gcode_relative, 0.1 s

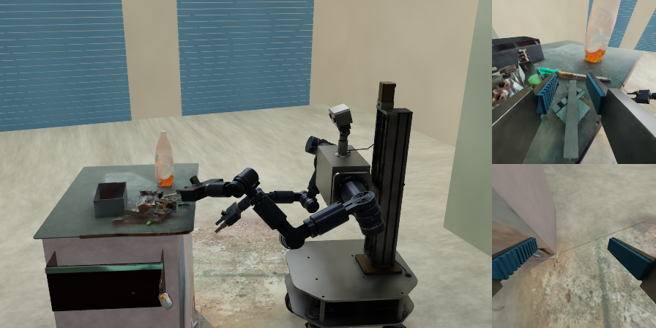R 640 -417 -450, 75 0 -66, -4 -100 -4, 92. L 780 244 63, 66 -69 -28, -72 -69 0, 36. Base. Camera 666 2030 820, -7 -94 -34, -100 8 0

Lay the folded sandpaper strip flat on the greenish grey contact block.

T2 G91 G1 X-2.0 Y5.1 Z5.3 A-0.2 B0.2 C0.2 S36.0
